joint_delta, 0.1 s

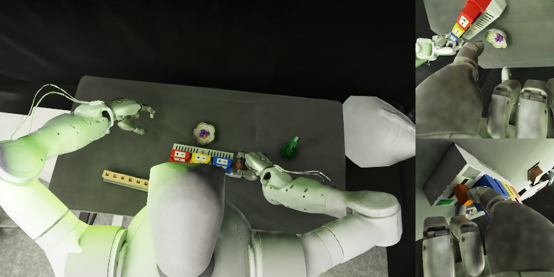R joints 91 -66 -45 115 -81 -30 -13, 351 -168 56, 9 50 -86, -99 17 -1, 12, tips -47 -81 195, -45 -99 194, -29 -73 101, -9 -77 96, 10 -85 87. L joints 135 -40 -76 93 -47 -12 26, 467 177 191, -14 -46 -88, 96 -26 -1, 51, tips -51 66 198, -49 127 197, -23 80 98, -2 81 92, 15 86 84. Camera 33 -36 1199, 35 -1 -94, 1 -100 1

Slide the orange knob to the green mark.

R503510509480519511513496i500500500 L500500500500500500500502t500500500i500500500
